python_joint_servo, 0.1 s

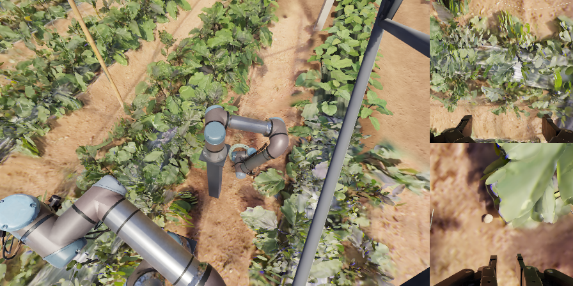R joints 289 17 106 -217 -96 164, -254 -501 264, -9 8 -99, -58 80 12, 27. L joints 73 -127 113 -102 -82 -16, 366 362 1214, 46 -1 -89, -1 100 -1, 88. Camera -215 348 1941, 17 -52 -83, -95 -32 0
right.servo_j([5.051, 0.299, 1.858, -3.792, -1.684, 2.858])
right.gripper.move(0.027)
left.servo_j([1.271, -2.209, 1.965, -1.772, -1.438, -0.278])
left.gripper.move(0.088)

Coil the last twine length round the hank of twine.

right.servo_j([4.792, 0.144, 2.135, -3.790, -1.652, 2.548])
